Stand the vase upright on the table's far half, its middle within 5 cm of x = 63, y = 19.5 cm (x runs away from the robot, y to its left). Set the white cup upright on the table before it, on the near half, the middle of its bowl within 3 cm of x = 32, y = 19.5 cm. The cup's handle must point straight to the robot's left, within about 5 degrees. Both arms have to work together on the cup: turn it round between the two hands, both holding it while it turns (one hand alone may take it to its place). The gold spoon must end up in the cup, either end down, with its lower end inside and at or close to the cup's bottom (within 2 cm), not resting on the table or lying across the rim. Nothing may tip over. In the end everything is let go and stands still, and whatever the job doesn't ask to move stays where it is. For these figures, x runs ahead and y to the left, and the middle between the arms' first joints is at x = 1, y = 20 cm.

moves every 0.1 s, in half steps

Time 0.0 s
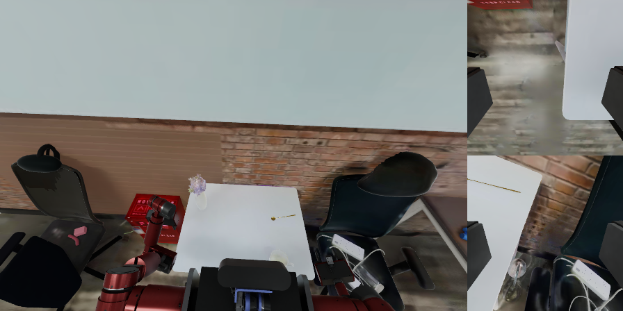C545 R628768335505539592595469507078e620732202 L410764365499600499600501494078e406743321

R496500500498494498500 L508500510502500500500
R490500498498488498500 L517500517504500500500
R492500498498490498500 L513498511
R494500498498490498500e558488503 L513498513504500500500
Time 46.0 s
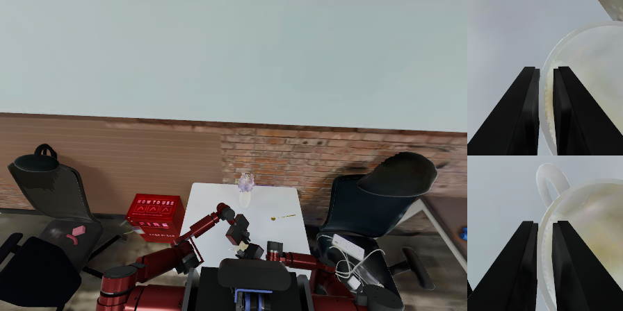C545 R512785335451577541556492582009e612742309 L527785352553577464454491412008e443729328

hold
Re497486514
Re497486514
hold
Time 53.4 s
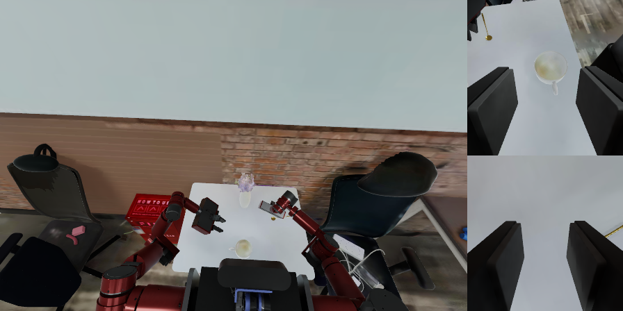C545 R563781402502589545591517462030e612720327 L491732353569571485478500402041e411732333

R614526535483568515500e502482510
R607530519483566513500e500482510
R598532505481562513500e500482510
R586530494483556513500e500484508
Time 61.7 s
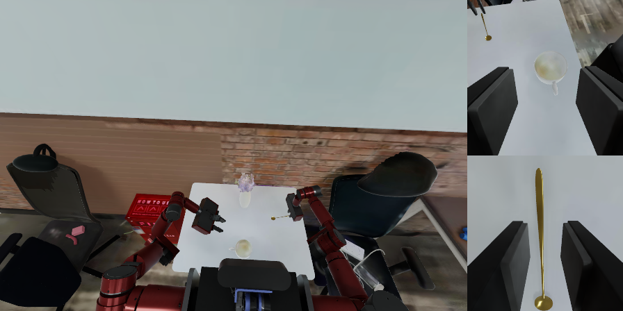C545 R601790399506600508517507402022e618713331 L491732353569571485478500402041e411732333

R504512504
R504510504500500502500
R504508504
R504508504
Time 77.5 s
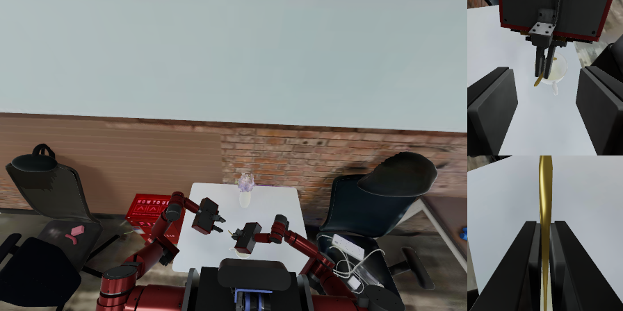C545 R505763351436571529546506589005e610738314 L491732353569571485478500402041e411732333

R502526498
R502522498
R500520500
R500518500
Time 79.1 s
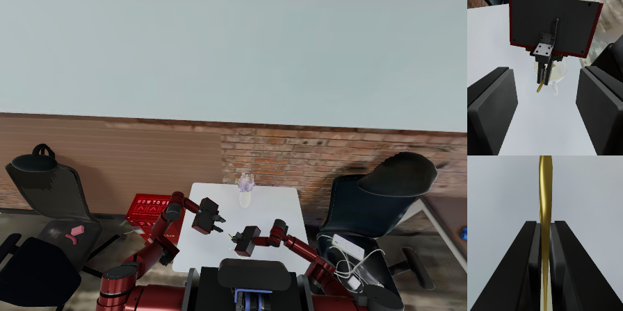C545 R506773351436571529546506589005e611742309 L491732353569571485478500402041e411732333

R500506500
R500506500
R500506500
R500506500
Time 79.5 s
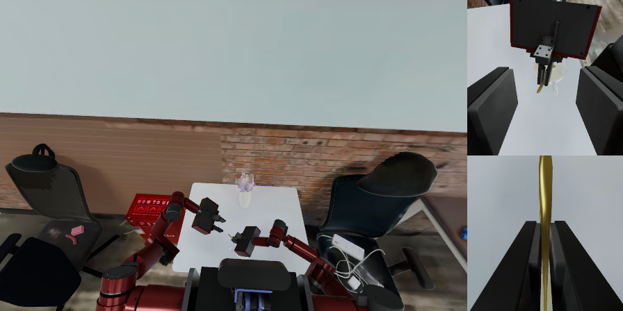C545 R505774351436571529546506589005e611742309 L491732353569571485478500402041e411732333

R502506500
R502506500
R500506498
R500504498
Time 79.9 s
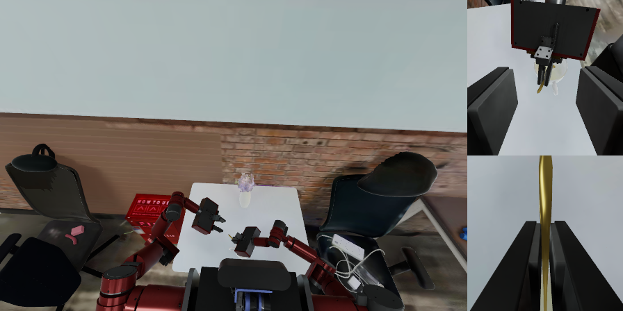C545 R506775351436571529546506589005e611742309 L491732353569571485478500402041e411732333

R500504500
R500504500
hold
hold
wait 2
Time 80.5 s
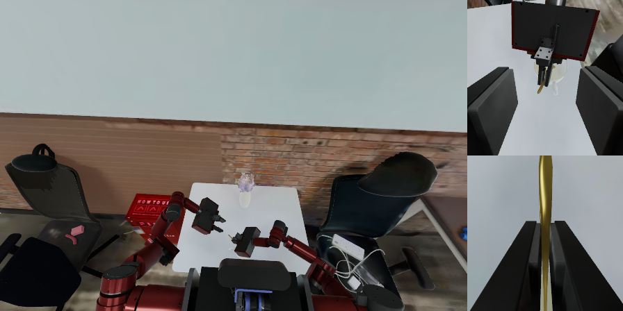C545 R506776351436571529546506589005e611743309 L491732353569571485478500402041e411732333

R500502500500498500524
R500500500500498500524
R500500500500500500512
hold
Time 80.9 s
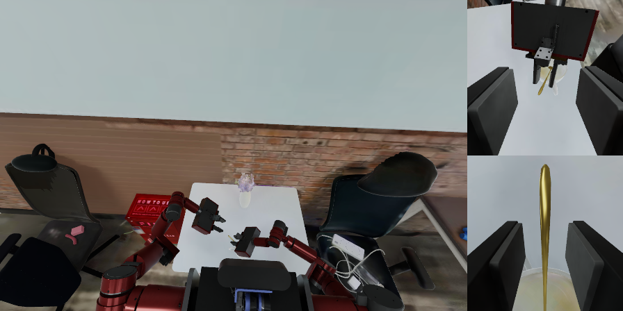C545 R506776351436571528545505589029e612743309 L491732353569571485478500402041e411732333

hold
hold
R512488495
R522476491
R533462488
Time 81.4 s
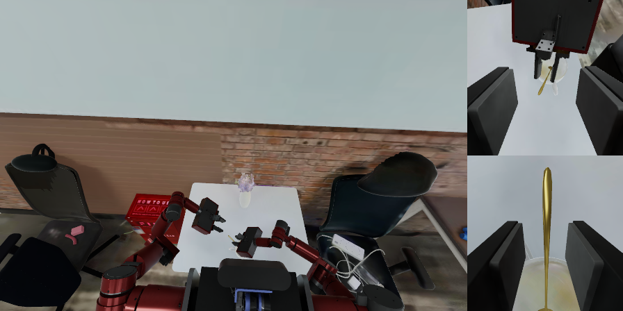C545 R509772349436571528545506589028e614742309 L491732353569571485478500402041e411732333

R543452484
R547448482
R547448482
R537458486
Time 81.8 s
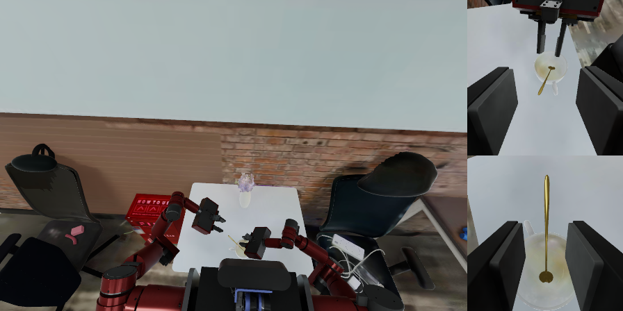C545 R518762345435571528545506589028e621742310 L491732353569571485478500402041e411732333

R528470491
R516484497
R504496502
hold
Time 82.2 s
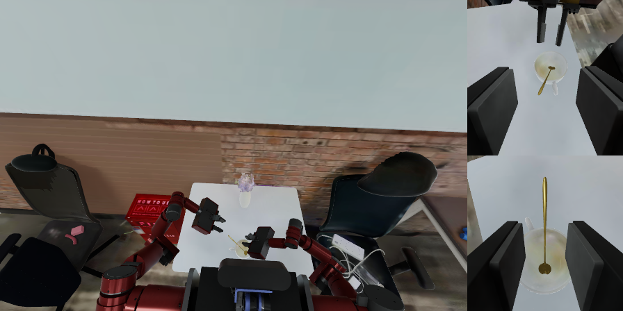C545 R521759345435571528545506589028e623741310 L491732353569571485478500402041e411732333

hold
hold
hold
hold
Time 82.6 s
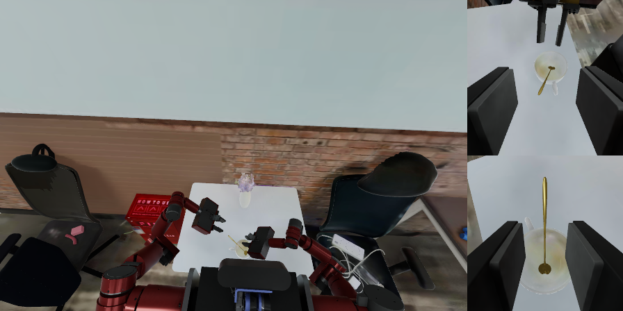C545 R521759345435571528545506589028e623741310 L491732353569571485478500402041e411732333

hold
hold
hold
hold
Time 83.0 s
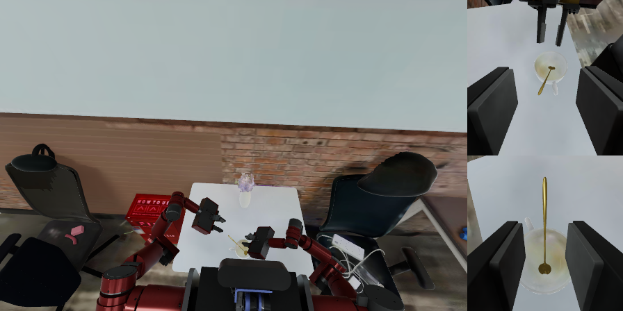C545 R521759345435571528545506589028e623741310 L491732353569571485478500402041e411732333

hold
hold
hold
hold
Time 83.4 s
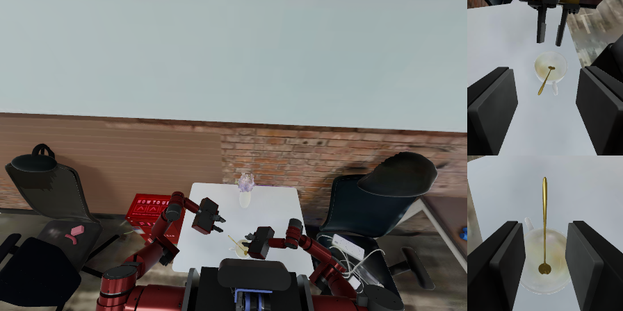C545 R521759345435571528545506589028e623741310 L491732353569571485478500402041e411732333

done
